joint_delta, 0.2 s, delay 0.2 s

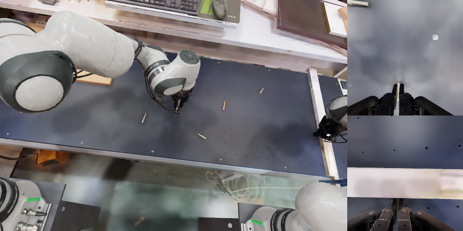R joints -43 28 5 -130 -5 158 60, 424 -764 13, 0 0 -100, -100 7 0, 7. L joints -34 49 -16 -91 18 138 -144, 459 -66 13, -1 0 -100, 100 -8 0, 7. Camera 0 1 838, 46 -6 -89, 9 -99 11

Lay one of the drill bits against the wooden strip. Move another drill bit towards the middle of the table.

R504486498494500489507544 L502491498496498495501542
